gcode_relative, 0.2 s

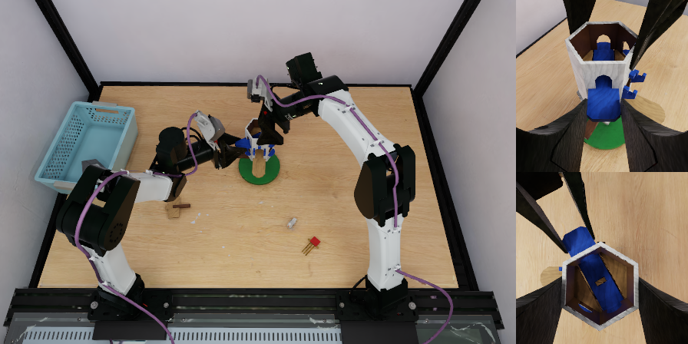R 417 -12 197, 4 81 -58, 100 -4 1, 70. L 389 41 171, 47 -88 -4, -88 -47 -1, 33. Camera -152 0 963, 50 -1 -87, 0 -100 1

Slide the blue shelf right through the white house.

T1 G91 G1 X0.0 Y0.0 Z0.0 A0.0 B0.0 C0.0 S58.7
T2 G91 G1 X0.1 Y0.3 Z1.0 A-0.1 B-0.4 C-0.3 S46.0
